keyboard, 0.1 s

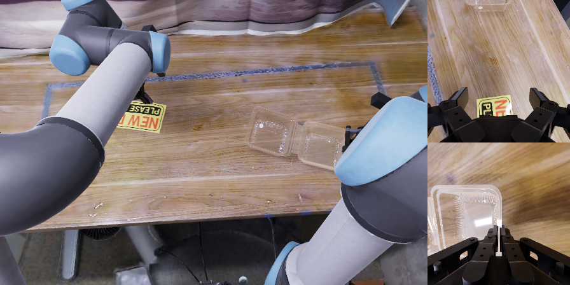R 354 909 487, -35 93 10, 89 36 -26, 3. L -157 789 605, 42 90 -12, -29 0 -96, 85. Camera 965, -1 87 49, 100 1 0

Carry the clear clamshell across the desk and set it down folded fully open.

R> f1 x2 L> x1
